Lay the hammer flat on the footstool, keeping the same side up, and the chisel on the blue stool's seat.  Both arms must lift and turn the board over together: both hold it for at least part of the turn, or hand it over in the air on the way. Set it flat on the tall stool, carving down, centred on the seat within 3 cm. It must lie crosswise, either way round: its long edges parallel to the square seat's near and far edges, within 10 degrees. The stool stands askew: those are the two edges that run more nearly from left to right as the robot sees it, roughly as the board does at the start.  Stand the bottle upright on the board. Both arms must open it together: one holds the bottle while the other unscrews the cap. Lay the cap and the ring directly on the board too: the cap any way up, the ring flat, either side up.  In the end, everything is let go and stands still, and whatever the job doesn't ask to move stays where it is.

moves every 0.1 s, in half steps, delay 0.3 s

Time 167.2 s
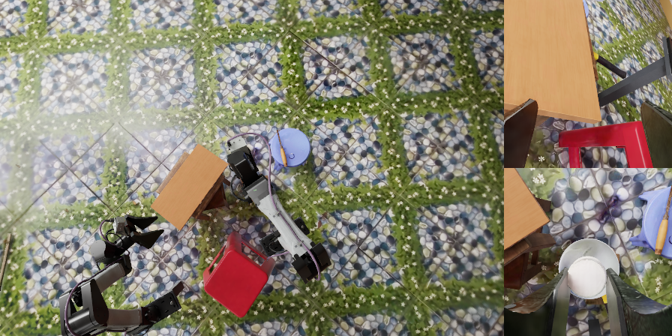C581 R492738296477573564593496538030 L408763238575505566555439443087

R454396496524518515490 L511500547525496517500
R448412494521520512490 L512502551527496517500
R436418490520520511490 L519502556530498520500
R447420496520518514490 L511500547526496516500
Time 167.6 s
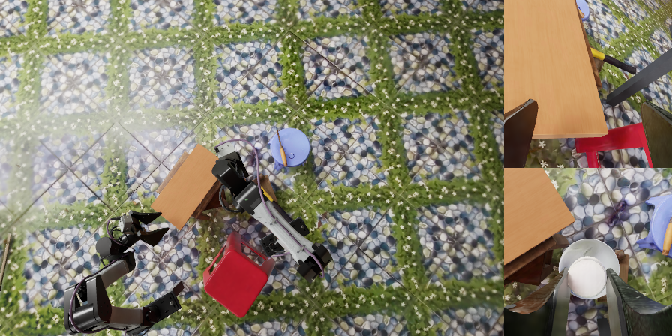C581 R483729291475571567592496538030 L412763242578504562556450433087

R448420501520520516490 L509498549527494517500
R445424501520520516490 L511500550527494517500
R430428497520520516490 L517502555530496520500
R437432498519516518490 L512500549525496517500
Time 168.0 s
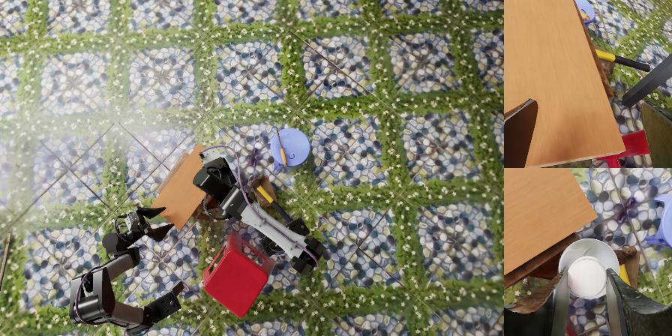C581 R474727286477572565592495538030 L416764246580502560556461427087

R438432496519518518490 L511500550525494517500
R437430498519518518490 L511502550526494516500
R427428495520518516490 L517506552526496516500
R437432498519516518490 L512506546520496514500
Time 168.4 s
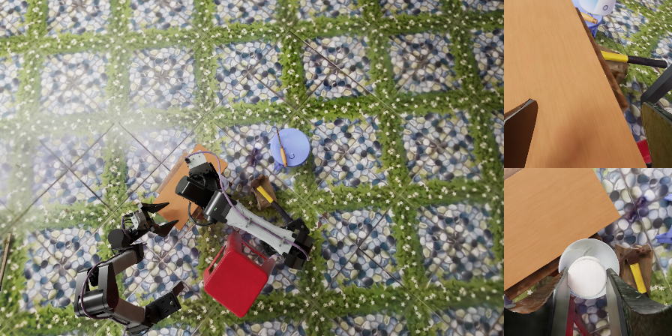C581 R462727281478573565593495537030 L420764251582501558556477421087

R444438496517516517490 L509500543520494514500
R454442499517518517490 L507498542518494512500
R453442501519516515490 L507504539517494511500
R459444503519514515490 L505506535511492509500
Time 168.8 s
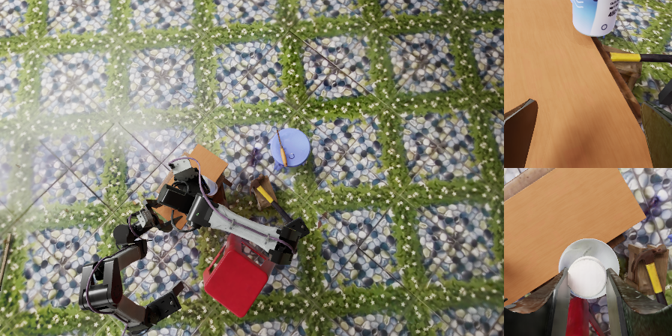C581 R452726277477573565593496537030 L423766255583500556555488417087

R468448505519514515490 L497506529506492505500
R478450508519516515490 L494502526503490503500
R482452509519514515490 L493502525502490501500
R484450510519514515490 L492502522502490501500
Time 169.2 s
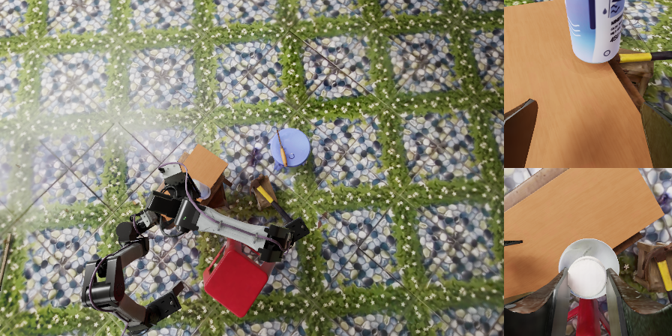C581 R444727274478573565593496536030 L425766257584500554554497416087

R484448513520512516490 L494500521502492501500
R486448514520512516490 L494500521500492500500
R484450513520512516490 L494500521500492500500
R484454513520512516490 L494500521500492500500
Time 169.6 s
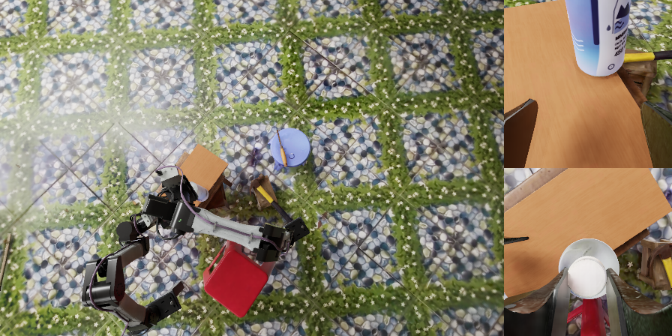C581 R442729271479574564594496535030 L425766258584500555555498416087

R483456515520512516490 L494500521500492500500
R486456517519512515490 L494500521500492500500
R488454518519510515490 L494500521500492500500
R488454518519510515490 L496500517500492500500
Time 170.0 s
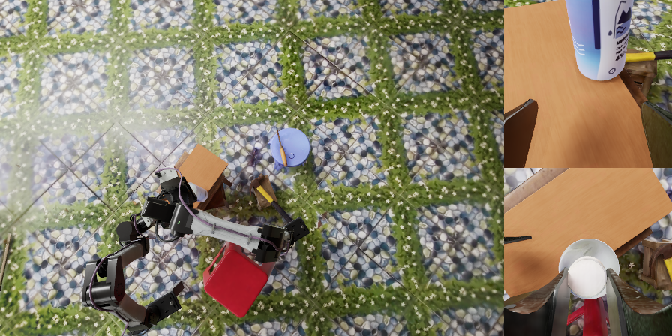C581 R441729270479573565594496534030 L425766258584500555555498416087

R488456518519510515490 L497502510
R488454518519510515490 L501502506
R488456518519510515490 L500502503
R488456518519510515490
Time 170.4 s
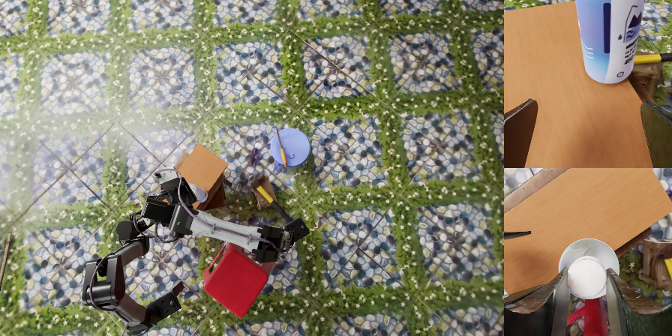C581 R441729270479573566594496534030 L425765260582500557557499418087

R488456518519510515490
R488456521517510514490
R488454521519510515490
R489456520517510514490
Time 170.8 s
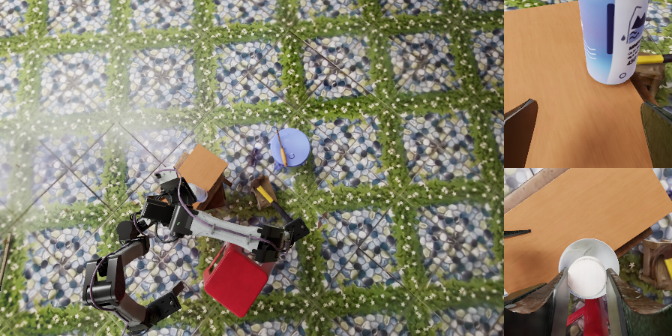C581 R441729270479573566594496534030 L424765260582500558558499418087

R489456520517510514490
R489456520516508513490
R489456520516508513490
R490456518516508513490
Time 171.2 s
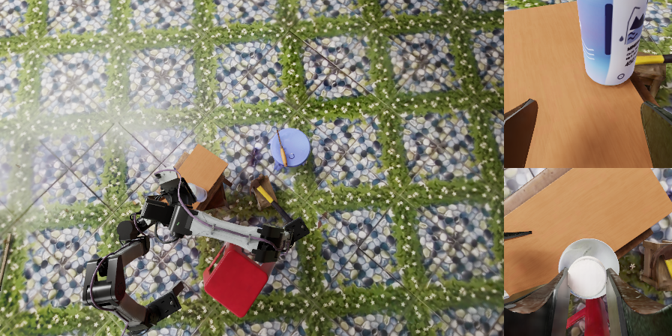C581 R441729270480572566594496533030 L425765261582500558558499418087

R490456518516508513490
R490456518516508513490
R490456518516508513490
R490456518516508513490
R490458518514508514490
R492464516511506512490
R496476512508504509490
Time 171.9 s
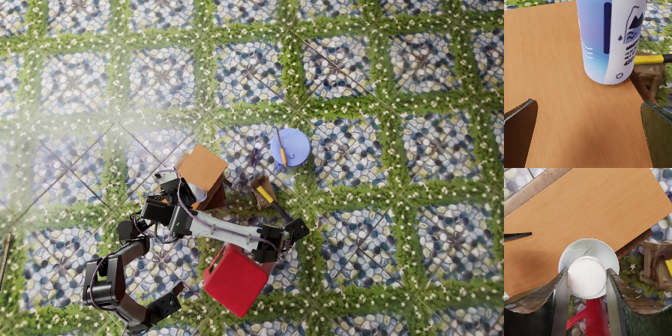C581 R441729271480571567594496533030 L425766260582500558558499418087

R499480507506502505490
R499482504505502504490
R499484504505502504490
R499484504505502504490
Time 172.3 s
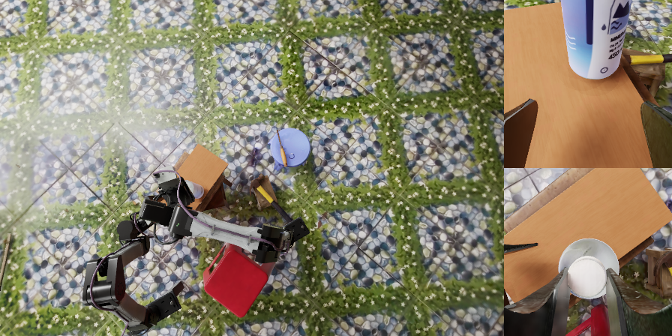C581 R440726272479568570595498531030 L425766260582500558558499418087

R502486504
R502486504
R500486503
R500492503
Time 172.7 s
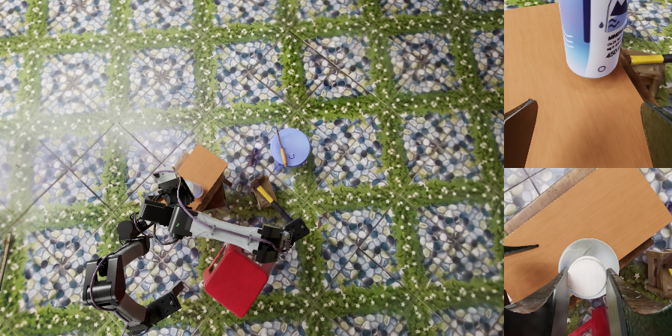C581 R440726272479567571595498530030 L425766260582500558558499418087

R500496503
R500500503
R502506504
R503510503
R506516502
R507516501
R507514501
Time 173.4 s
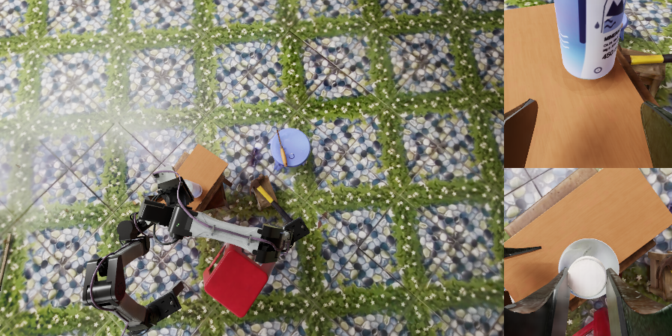C581 R439726272478567571595499530030 L425766260582500558558499418087

R506512502
R506510502
R509510502
R509510502
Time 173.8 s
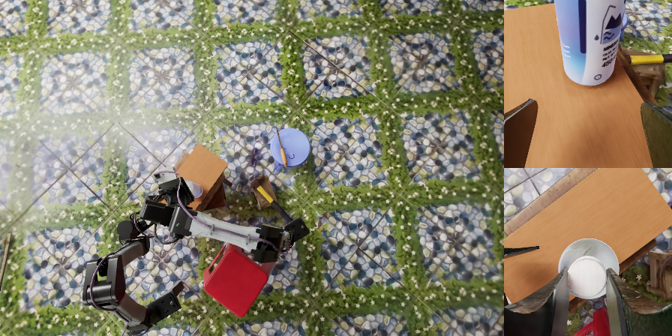C581 R439729272479567571595498530030 L425766260582500558558499418087

R510514500
R511520499
R500500500
R500500500500500500490
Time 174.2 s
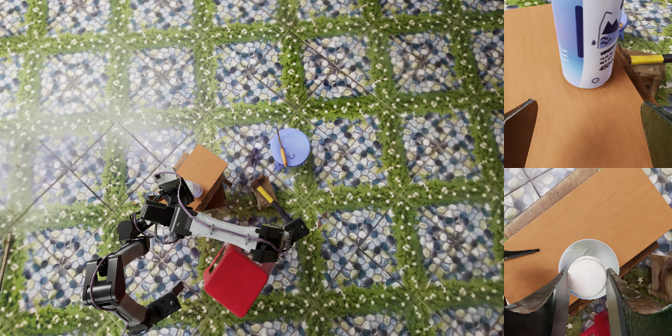C581 R438729273478566572595499530030 L425766260582500558558499418087

hold
hold
hold
L511500512
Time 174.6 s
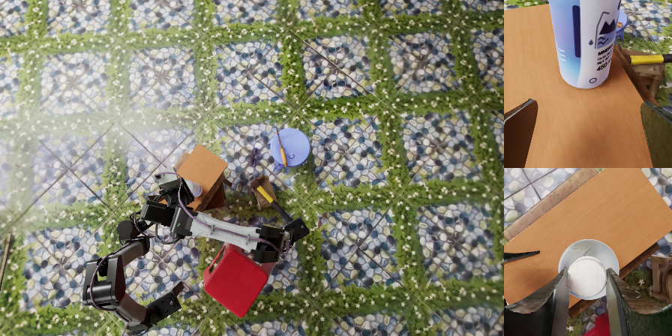C581 R438729273478565573596499529030 L425766260582500558558499418087

R502500501 L524502522
R503500503 L538502536
R502500504 L546508542
R503500505 L544512544494496501500
R502500507 L542512544494496501500
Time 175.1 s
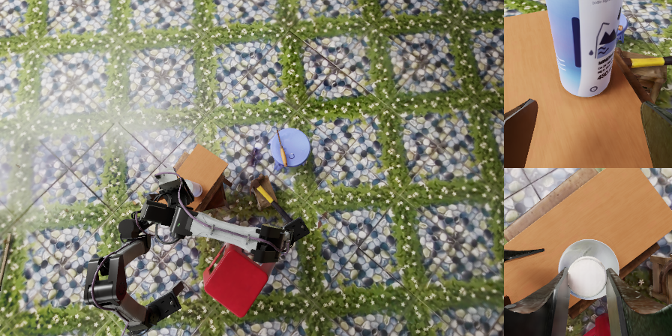C581 R438729273478565573596499529030 L427765263582499557557500418087

R502500507 L535514539493494499500
R502500507 L529516534494494501500
R501500506 L521516528494494501500
R502500504 L517514524494494501500
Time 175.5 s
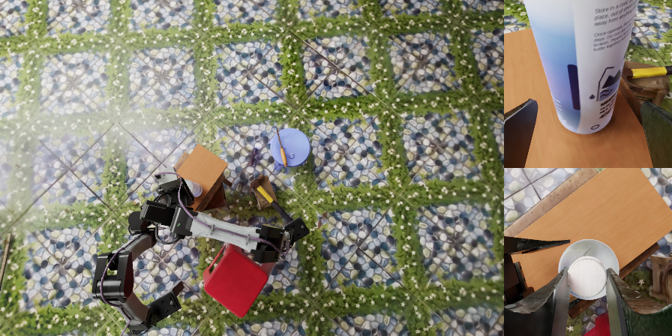C581 R438729273478565573596499529030 L437764270583499555555501417087

R502500504 L507510516496494499500
R502500504 L501510508
R502500504 L496510505497496500460
R502500504 L495510503497498500460
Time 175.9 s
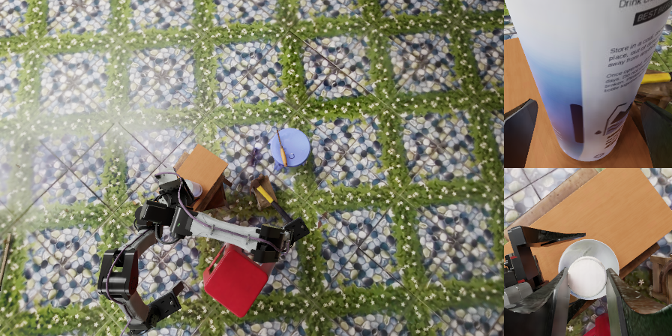C581 R438729273478565573596499529030 L441765273582500557557500418087

L496508502497498500460
L496508502497498500460
L496508502498498499460
L496508502498498499460
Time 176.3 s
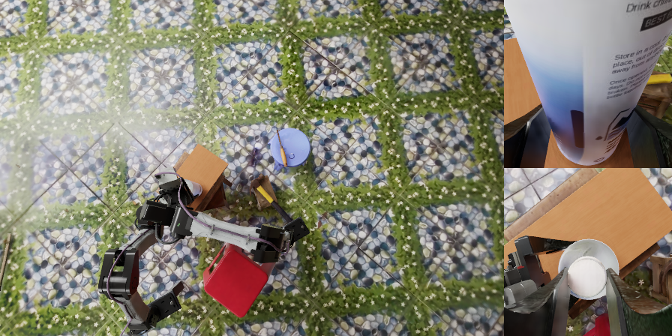C581 R438729273478565573596499529030 L441765274582500557557499418060

R502500501498490499490 L496508502
R500500500498478499490 L496508502
R500500497498464499490 L497508500
R501500493498452499490 L498508496
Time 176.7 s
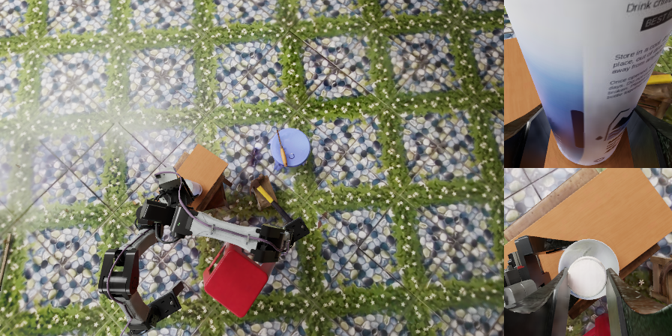C581 R438729274477565572595499530030 L441765274582500558558499418060

R500500490498444496490 L499506494
R499500489498438496490 L499506494
R497500487500436497490 L499506494
R497498487500436497490 L499506494
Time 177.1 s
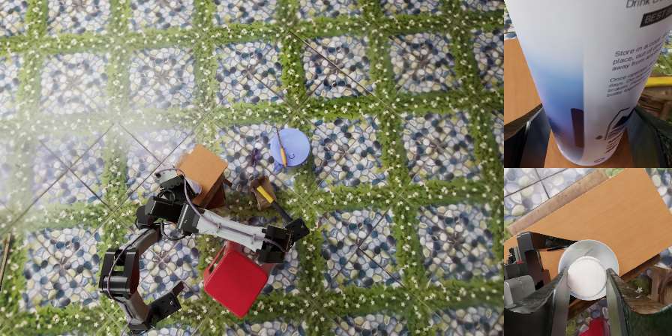C581 R438729275467565569591501542030 L440765275581500559559499419060

R497498487500438497490 L498508493
R499498486500438497490 L499506494
R499498486501438498490 L501506493
R499498486500438500490 L502506491
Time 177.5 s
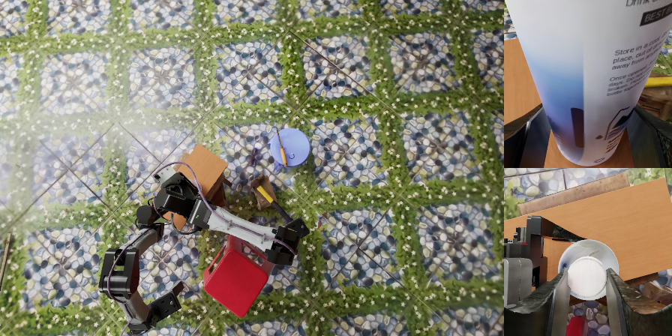C581 R438729275448566555573500568030 L440765275581500559559499419060

R499498486502438501490 L501506493
R500498484500438503490 L501506493
R500498484500438503490 L501506493
R500498484500438503490 L503506493
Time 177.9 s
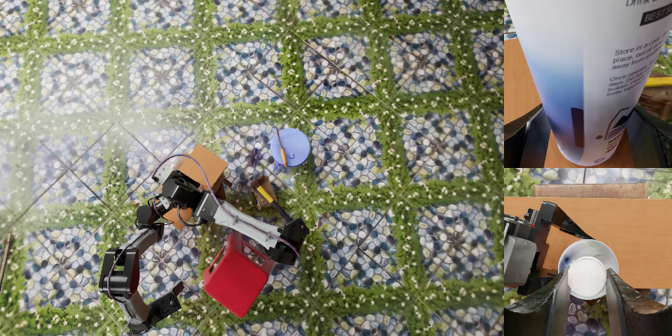C581 R437729274436567538551501586030 L440765275581500559559499419060

R500498484500438503490 L503506493
R500496484500436500490 L502506494
R497496485500436500490 L499506494
R495496483497436500490 L499506494
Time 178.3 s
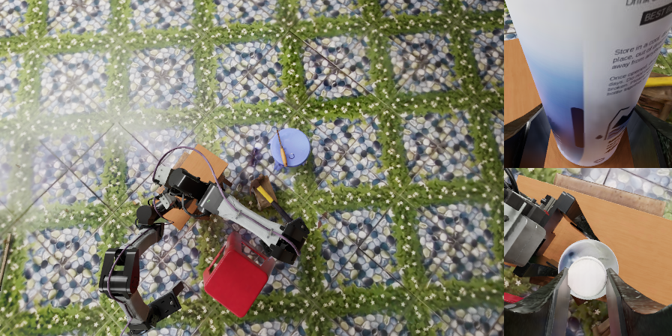C581 R438729274428566521530501596030 L441765275581499559559499419060

R495498483497436500490 L501506493
R497500485496436502490 L502506494
R500502484494442501490 L501506493
R501504483496446499490 L501506493
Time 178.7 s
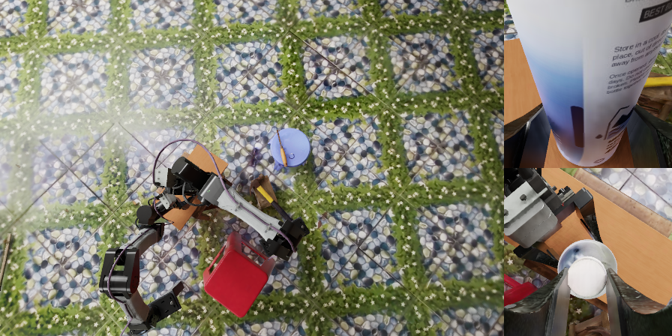C581 R438728274425566502502500600030 L441765275581499559559499419060

R501492483494460498490 L501506493
R502488481493472497490 L501506493
R505484481491482498490 L501506493
R505482481489488501490 L501506493
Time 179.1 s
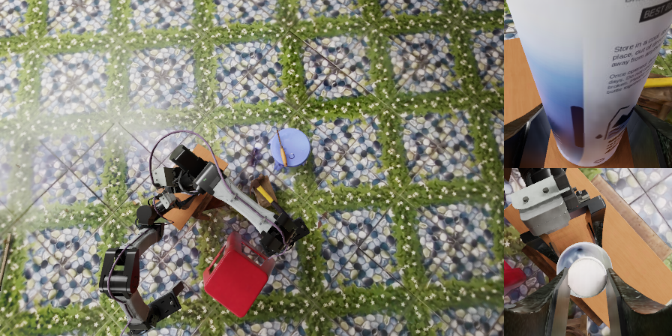C581 R437725274426566484478498597030 L441765275581499559559498419060

R509500474483490496490 L502506494
R509510466478490492490 L501506496
R509508464478490492490 L501506496
R506506464478490492490 L499506494
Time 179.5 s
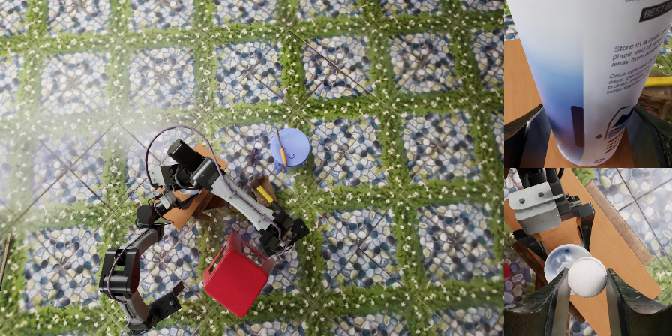C581 R436720277426565484472492596030 L441765275581499558558499419060

R506506464476492491490 L501506496
R506512464476492491490 L501506496
R508520465475492490490 L501506496
R509526464475492490490 L501506496
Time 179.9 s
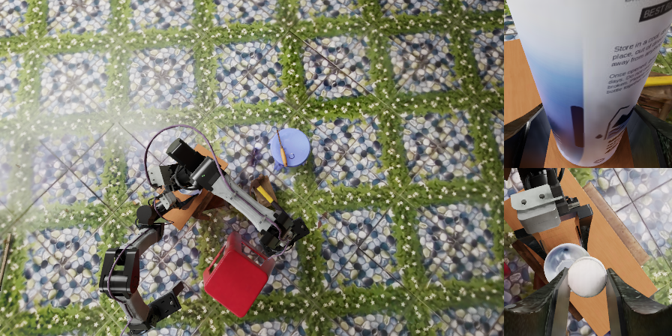C581 R436716277425565484471490595030 L441765275581499558558500419060

R506526464476492491490 L499506494
R506524464476492491490 L499506494
R505524465476492491490 L499506494
R505524465476492491490 L501506496
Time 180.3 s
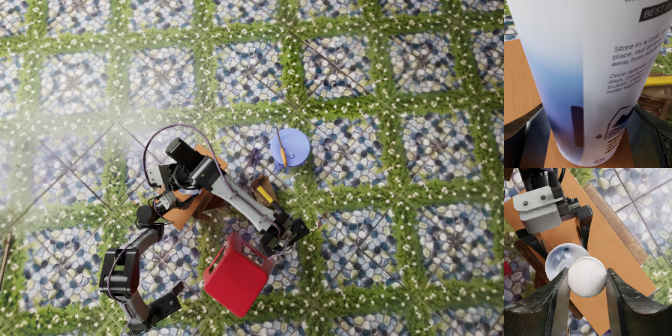C581 R436716277426565484471491595030 L441765275581499558558500419060

R505524465478492492490 L501506496
R505524465478492492490 L499506494
R505524465478492492490 L499506494
R505524465478492492490 L498506496
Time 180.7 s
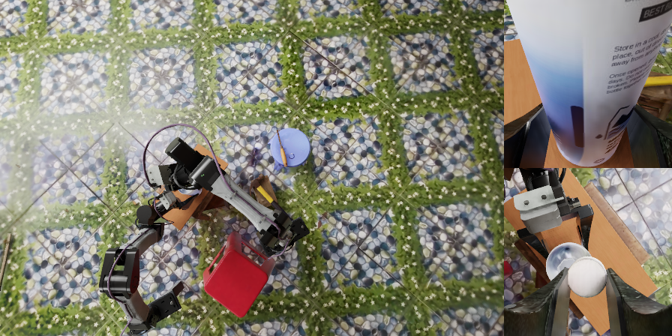C581 R436716277426565484471491595030 L441765275581499558558500419060

R505524465478492492490 L501506496
R505524465478492492490 L501506496
R504522470479492494490 L501506496
R505518475484494495490 L498506496
R502508481490496497490 L500506497
R503502487493498499490 L500506497
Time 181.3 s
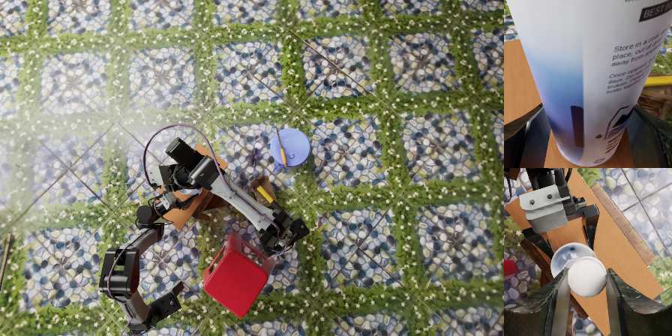C581 R437717275427566480470496595030 L441765275581499558558500419060

R502500488493498499490 L501506496
R500500490 L501506496
R502502491 L501506496
R501502493 L498506496
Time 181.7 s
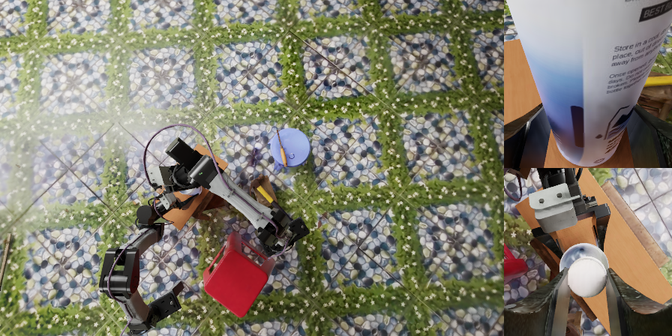C581 R437719274428566476468500595030 L441765275581499558558500419060

R501500493 L498506496
R501500493 L500506497
R501502493 L501506496
R499502494 L501506496
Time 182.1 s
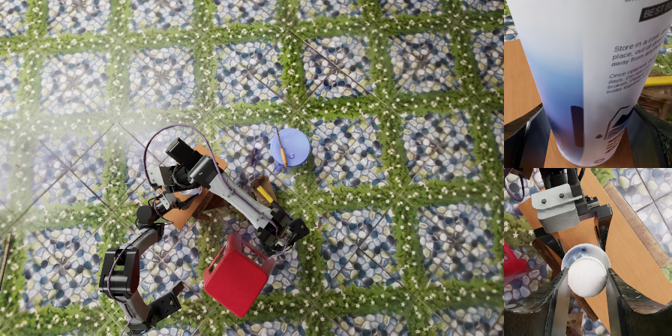C581 R437719273429566476468500595030 L441765275581499558558500419060

R499500494 L500506497
R520496514496508499490 L500506497
R540490533497516500490 L500506497
R558494552497524500490 L500506497
R567498560497528500490 L500506497
R559494545499524502490 L500506497
R537504543502522504490 L501506496
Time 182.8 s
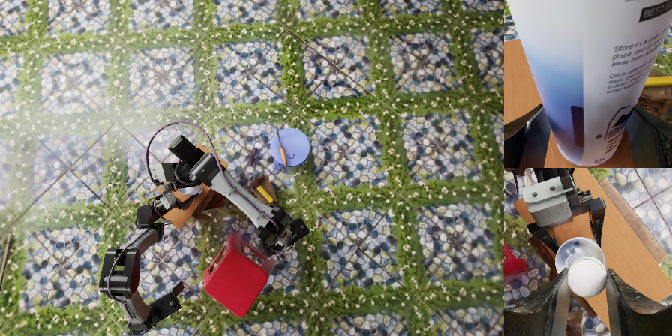C581 R440719277428566478472501596030 L441765274581499558558500418060

R523520545503520505490 L501506496
R516532547503520505490 L503506497
R510542552506522505490 L501506498
R500546554508522506490 L500506497
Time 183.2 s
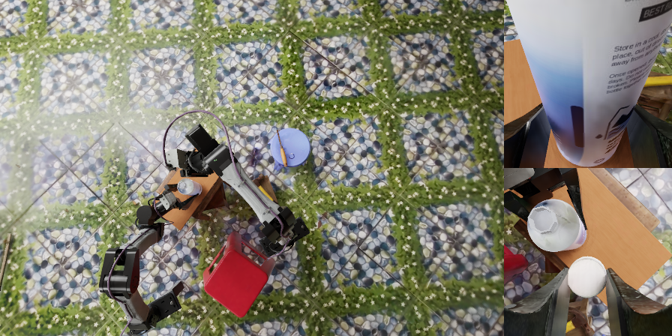C581 R448723286427567485484504599030 L441765274581499558558500418060

R495554557509524505490 L500506497
R493532546509520505490 L500506497
R491540549509522505490 L501506498
R490554551507526503490 L500506497
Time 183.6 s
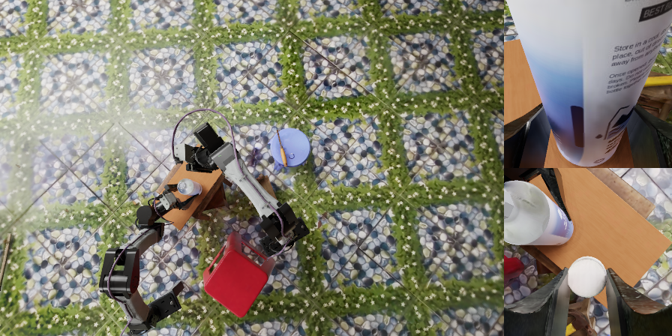C581 R450734293426567491493506600030 L441765274582499558558500418060

R490578554504530501490 L500506497
R492560545504526501490 L501506498
R488562550503528503490 L501506498497500500527
R487566551505532504490 L501506498497500500527
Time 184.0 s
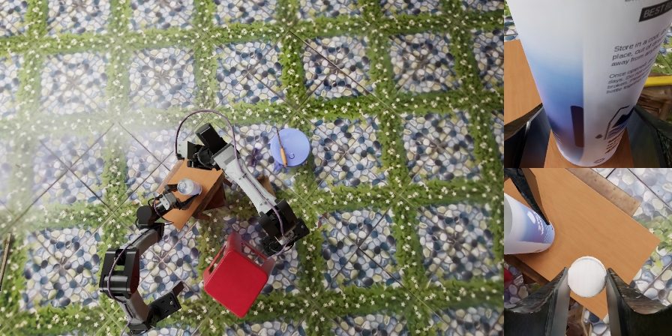C581 R449740297425566498500503600030 L441765274582499558558500418060

R484580554504536501490 L500504497497500500525
R487566544503530500490 L499490507
R486564543504528501490 L498476512507498501500
R486566543507530503490 L499474514508498499500
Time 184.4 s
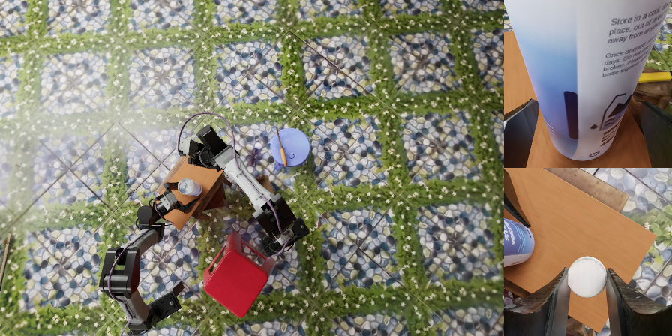C581 R448750302425566506511503599030 L441768273582501557557497418085

R488562537506526502490 L497472516510498500500
R490564528504522501490 L497472516510496500500
R490556522505516504490 L497472516510496500500
R490546515506512505490 L488470511510496500500
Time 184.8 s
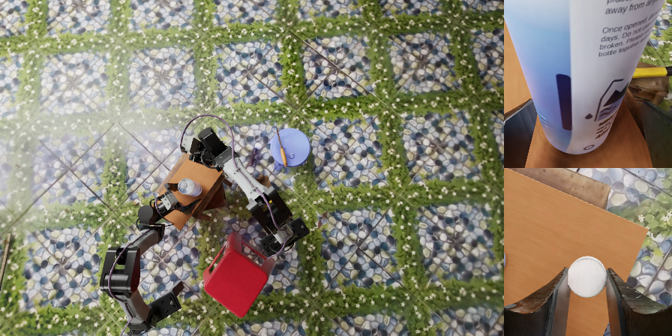C581 R447761307427567515523503597030 L441770272583503556557495418086

R491542511505508504490 L479468504510496500500
R492528507504508501490 L467466494510496500500
R492514507504506501490 L454458491513496500500
R495508503504506501490 L448446488517496501500
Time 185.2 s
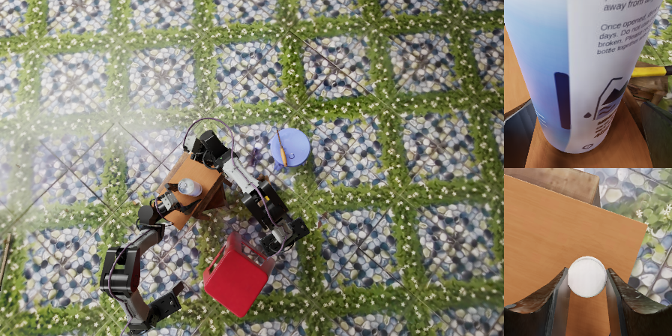C581 R447769309428567519528503596030 L441770271583503556556494417086

R496510502503506500490 L448432491520498501500
R497510500503506500490 L443424487517494504500
R497510500 L442414486515490510500
R497510497 L440396485510486516500
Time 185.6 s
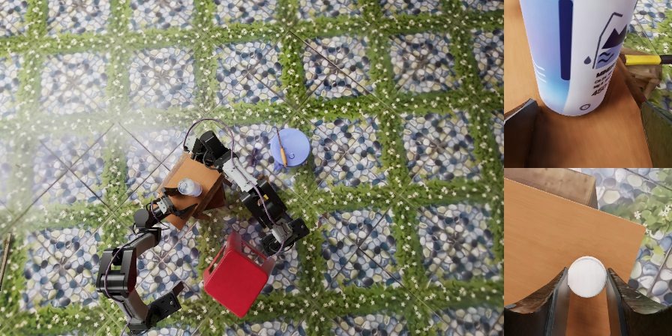C581 R447770310428566520529502596030 L436774266582505556557491418086

R497512497 L440384488508482525500
R497512497 L450400495508484522500
R497512497 L453422495502482523500
R498512499 L453448495495480522500
